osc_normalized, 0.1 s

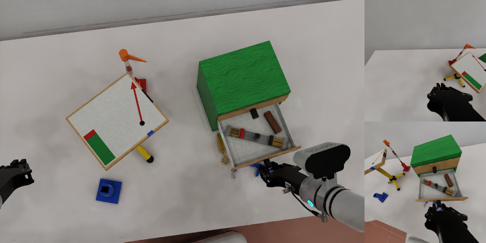R 242 -209 79, 48 26 -84, 8 -96 -26, 25. L 343 291 232, 53 -8 -85, -14 -99 1, 8. Camera 171 13 935, 25 -6 -97, -23 -97 0

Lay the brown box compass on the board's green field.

[0.000, 0.000, 0.000, 0.000, 0.000, 0.000, 0.08, 0.000, 0.000, 0.000, 0.000, 0.000, 0.000, 0.79]
